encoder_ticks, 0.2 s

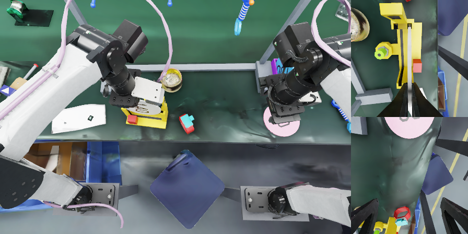R joints 14 88 82 -83 -1 94, 255 -245 189, 0 1 -100, -98 -18 0, 75. L joints -30 101 91 -78 5 67, 277 133 173, -1 -9 -100, -99 12 0, 4. Camera 55 3 715, 30 2 -95, 2 -100 -2
2206,3052,2976,1100,2042,3115,75,1704,3194,3083,1156,2104,2809,4

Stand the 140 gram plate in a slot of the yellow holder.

2206,3052,2976,1100,2042,3115,76,1703,3199,3078,1161,2102,2811,0
